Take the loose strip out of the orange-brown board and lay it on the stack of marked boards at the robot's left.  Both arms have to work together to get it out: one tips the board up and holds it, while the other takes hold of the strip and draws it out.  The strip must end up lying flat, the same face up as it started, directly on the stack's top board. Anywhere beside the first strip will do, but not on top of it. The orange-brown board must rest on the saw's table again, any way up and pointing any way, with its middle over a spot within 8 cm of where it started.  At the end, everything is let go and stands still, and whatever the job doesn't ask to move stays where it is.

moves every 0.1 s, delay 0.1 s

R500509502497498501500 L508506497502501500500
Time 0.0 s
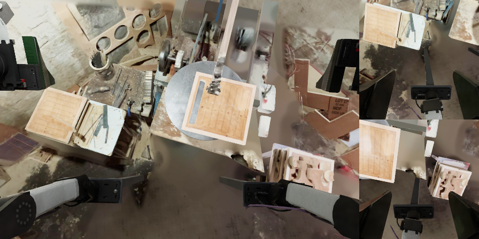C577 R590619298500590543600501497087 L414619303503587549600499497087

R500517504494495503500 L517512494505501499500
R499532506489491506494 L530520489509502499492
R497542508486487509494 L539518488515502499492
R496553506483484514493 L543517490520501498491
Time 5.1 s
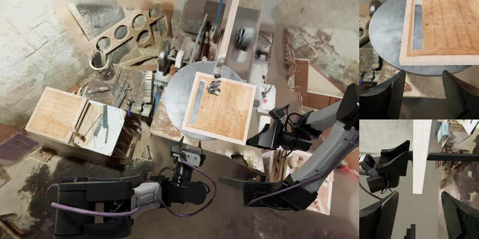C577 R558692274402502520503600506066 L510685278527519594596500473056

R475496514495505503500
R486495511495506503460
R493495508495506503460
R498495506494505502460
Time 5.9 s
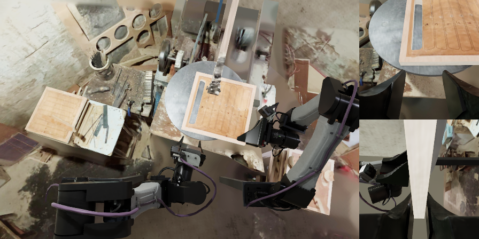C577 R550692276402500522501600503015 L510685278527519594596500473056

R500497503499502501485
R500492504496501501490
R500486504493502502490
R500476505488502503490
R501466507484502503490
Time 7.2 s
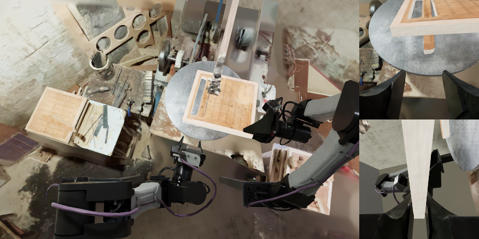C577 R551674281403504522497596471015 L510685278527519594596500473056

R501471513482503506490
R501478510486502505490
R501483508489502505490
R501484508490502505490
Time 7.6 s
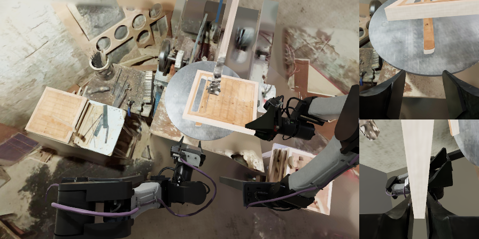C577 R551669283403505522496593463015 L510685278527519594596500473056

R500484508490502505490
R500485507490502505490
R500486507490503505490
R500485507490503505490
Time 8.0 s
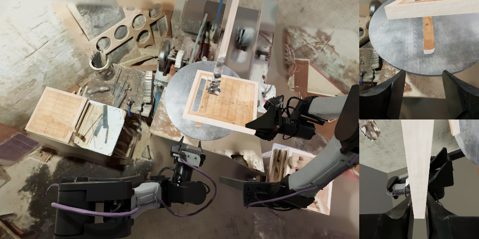C577 R551669283403505522496593462015 L510685278527519594596500473056

R500485507490502505490
R500486507491502504490
R500486507491502504490
R500486507491502504490
R500486507491502504490
R500486506491502504490
R500487506492502504490
R500487506492502504490
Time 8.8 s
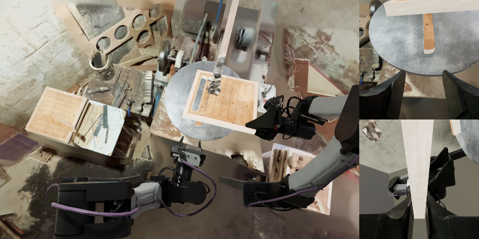C577 R551669283403504522495592461015 L510685278527519594596500473056

R500488506492502504490
R500488506492502504490
R500488506492502504490
R500488506492502504490
R500488506492502504490
R500489505493502503490
R500491504495502503490
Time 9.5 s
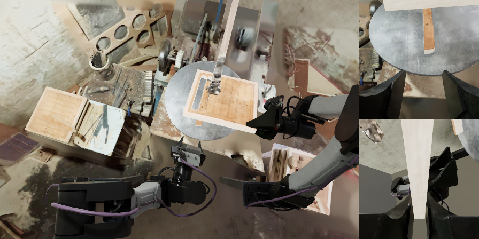C577 R551667285403504523493590457015 L510685278527519594596500473056

R500494502497501502490
R500496501
R500497500
hold
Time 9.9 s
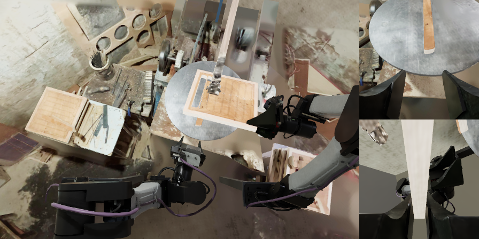C577 R551666285403503523492589455015 L510685278527519594596500473056

hold
hold
L503502507
L506505513
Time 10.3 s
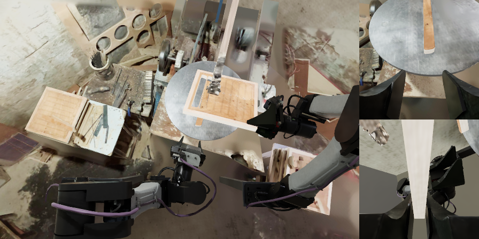C577 R551665285403503524491588454015 L510685278527519594596500473056

L511508522500499500500
L517506529
L523502533499500496500
R500502499 L527499534500501494500
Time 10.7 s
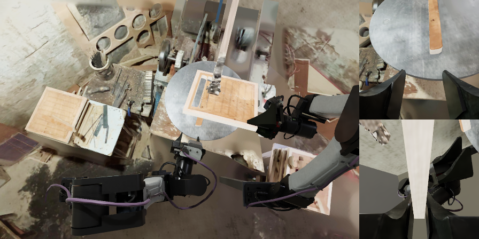C577 R551665285403502524491588453015 L509691283523521595597506475056

R500503500 L527497533500502494500
R500503500 L525498532500503494500
R500503500 L520498527500503496491
R500503500 L517499522500504497491
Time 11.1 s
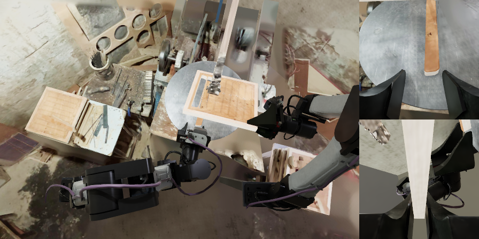C577 R551665285403502524491588453015 L514692294522520595597501477052

R500503500 L513498514500504498494
R500503500 L511498509500504499500
R500503500 L509498506500503499500
R500502500 L509498505
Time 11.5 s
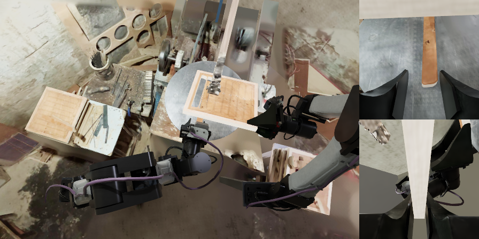C577 R551665285403502524491588453015 L516692296523520595597501476047

R500502500 L509498505
L509498505
L508498505
L509498505
L507498505
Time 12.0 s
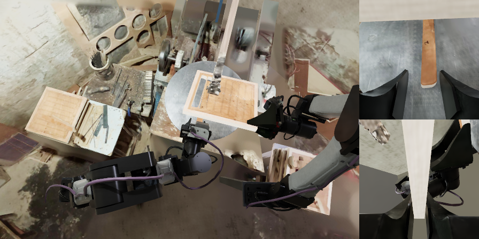C577 R551665285403502524491588454015 L516692296524520595597501476047

L506498504
L506498504
L506498504
L505498504
L505498504
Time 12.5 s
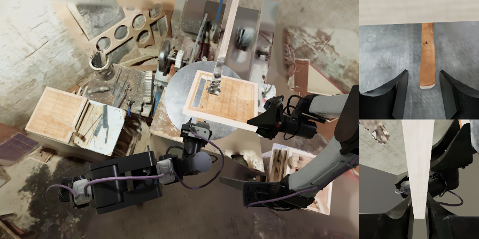C577 R551665285403502523491588454015 L517692296524520595597501475047

L505498504
L505498504
L505498504
L505498503
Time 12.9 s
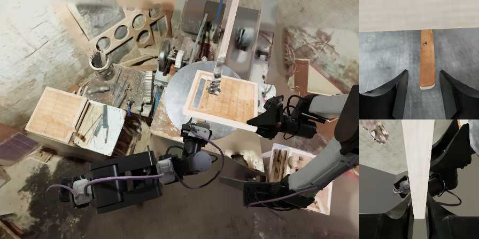C577 R551666285403503523492589455015 L517692297525520595597501475047

L503498502
L502499500
L502498500
L502499500
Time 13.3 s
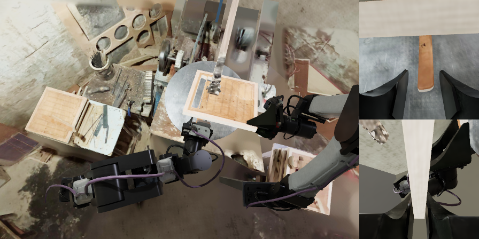C577 R551666285403503523492589455015 L518692297526520595597500474047

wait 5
L500498500501500500460
L500499500500500500460
L500499500500500500471
L500499500500500500480
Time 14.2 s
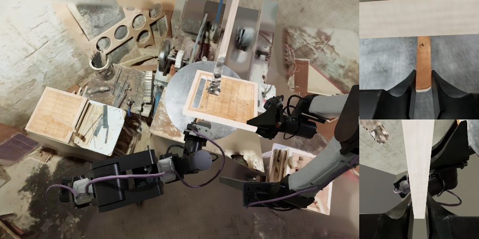C577 R551666285403503523492589455015 L518692297526520595596500474021

L500499500500500500480
L499499500500500500480
L498497494
L496496488
L493493477
L489491468
L485487455
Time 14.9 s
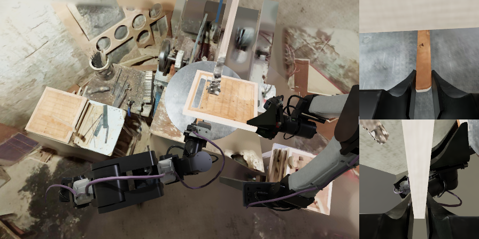C577 R551666285403503523492589455015 L518692293527520594596501472021

L481483451
L462480460501490499490
L445477472501482498490
L425479500502475499490
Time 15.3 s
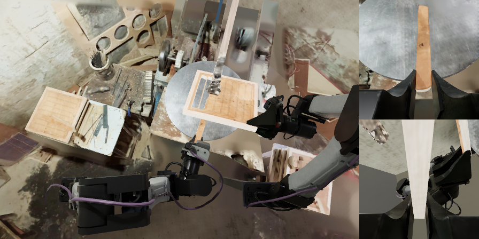C577 R551666285403503523492589455015 L514689278528523593596501471021

L413483521503472500490
L407490538504471503490
L408492549505470504490
L417489552505472502490
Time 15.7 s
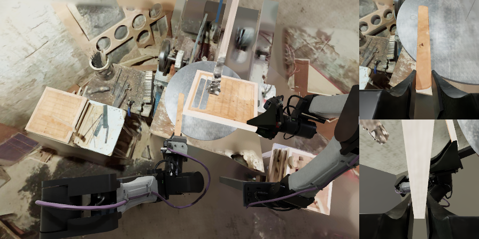C577 R551666285403503523492589455015 L493688285507525597600501493021

L426486552505474501490
R500508496505500499490 L434484552506476499490
R499517492510500498490 L441483553506477498490
R499527488516500497490 L442488550505479498490
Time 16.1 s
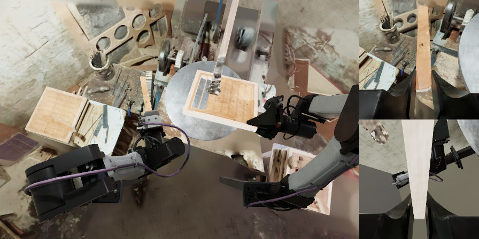C577 R551667285403502523492590457015 L465688306473523594596505526021

R498533484520499496490 L441494547504480500490
R498536484522499495490 L437503540502481501490
R498536484522499495490 L435507535501481501490
R499535486522499495490 L434509530502481500490
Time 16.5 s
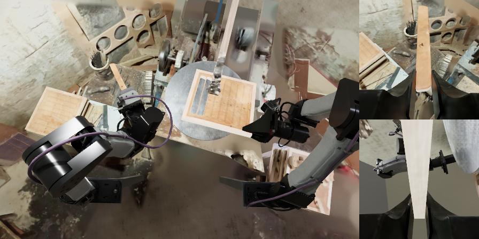C577 R550676281403501524494596472015 L445689318453523585588506547021

R500536488522499495490 L434511527503481500490
R501530490519498496490 L435514522504481500490
R501524492515498497490 L435514519505481500490
R502515494510498498490 L435516514506481500490
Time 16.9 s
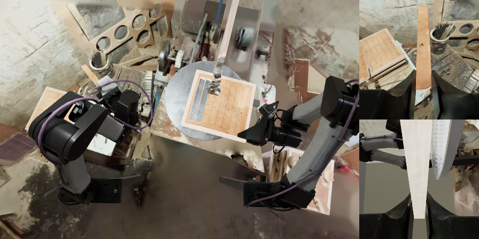C577 R549689278403501524500600496015 L418698325432523569573510568021

R502507495506498499490 L434517511506480500490
R502501495502498500536 L434521508506480500490
R503499495501498500536 L434523506506480500490
R503498494500498501529 L437528505506480501490
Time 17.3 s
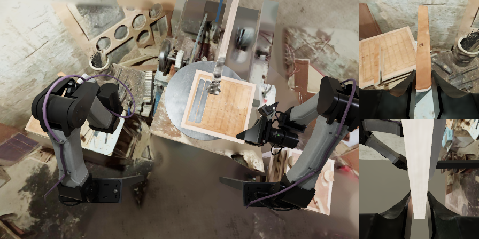C577 R549691279403500525501600501034 L397707326419523554557510582021

R502499492501497500500 L439533503505480502490
R503499491501496500500 L446538503504480502490
R503499490501495500500 L450540501504480502490
R512499487501495500500 L460539499503481502490
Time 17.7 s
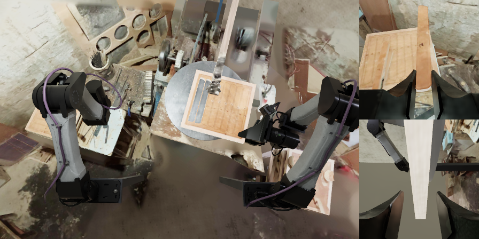C577 R550691280404500528500600500050 L376722327409521536539509592021

R519499484501494500500 L466540494502481503490
R529499479501493500500 L476538491500485502490
R533499474501490500500 L482537489499489502490
R529499470501488500500 L487530488499492502490
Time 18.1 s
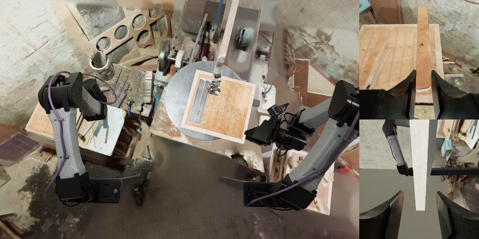C577 R558691281406501534501600501050 L366736329405520524526507596021

R524498469500487501500 L490524489500494502490
R514497470500486501500 L493515491501495502490
R508497473500486502500 L495508495502496502490
R502496476500487502500 L496500497502496502490
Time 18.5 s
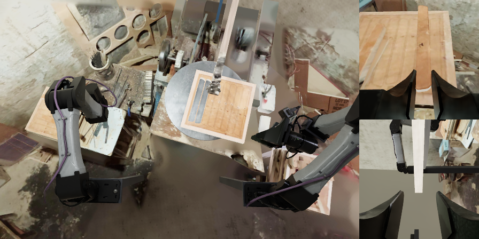C577 R566692278406502534502600501050 L364747327405521521524509597021

R500496478500488502500 L497496498502496502490
R499496480500489502500 L497495497502496502490
R499496481500490502500 L497495496502496502490
R499496482500490502500 L497495496502496502490
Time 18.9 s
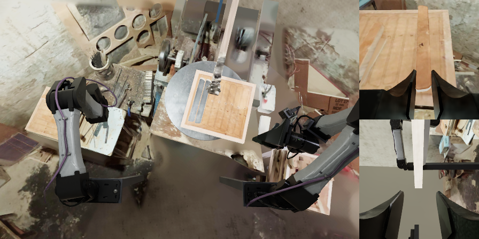C577 R567692277405502532502600501050 L363747327405521521524509597021

R499496482500490502500 L498495495501496502490
R499496483500491502500 L498495495501496502490
R499496483500491502500 L497495495501496502490
R499496483500491502500 L497495495501496502490
R499496483500491502500 L497495495501496502490
R499496483500491502500 L498495495501496502490
R499496483500491502500 L497495495501496502490
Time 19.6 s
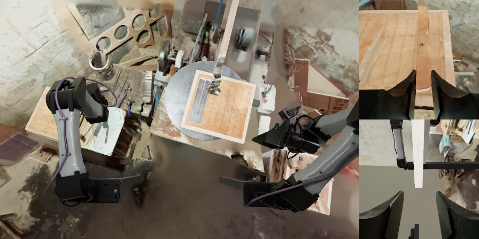C577 R567692277405502531502600501050 L363747327404521521524509597021

R499497484500491502500 L498496495501496502490
R498498487500492501500 L498496495501496502490
R499499490500494501500 L498495495501496502490
R499499493501495500500 L498496495501497502490
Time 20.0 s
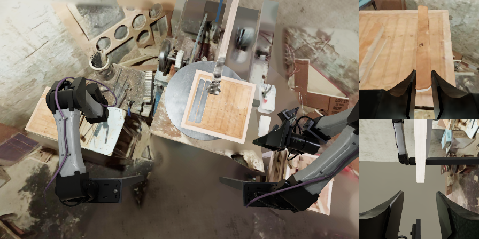C577 R567691274404500527501600501050 L363747327404520521523509597021

R499499493501496500500 L498496495501497502490
R499500494500496500500 L498496495501497502490
R499500494500496500500 L498496495501497501490
R499500494500496500500 L498496495501497501490
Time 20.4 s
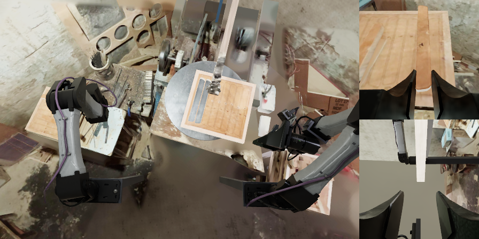C577 R567691274404500527500600501050 L363747327404520521523508597021

R499500494500496500500 L498497495501497501490
R499500494500496500500 L498497495501497501490
R499500494500496500500 L498496495501497501490
R499500495500497500500 L498497495501497501490
R500500497 L499497495501497501490
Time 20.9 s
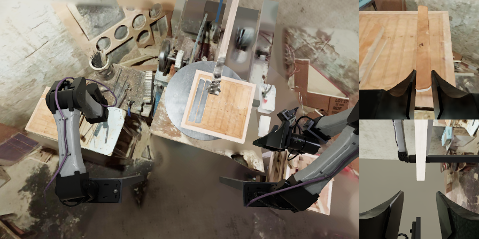C577 R567691273403500525500600501050 L363747327404520521523508597021

L499497495501497501490
L499497495501497501490
L499497495501497501490
L499496495501497501490
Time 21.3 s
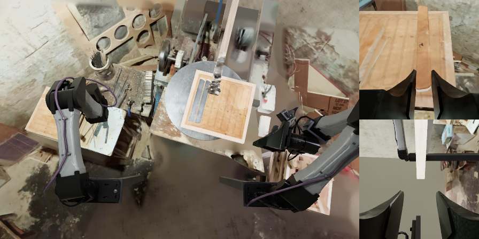C577 R566691273403500524500600501050 L363747327404520521523508597021

L499502495501497501490
L499507496
L499512497
L499514497
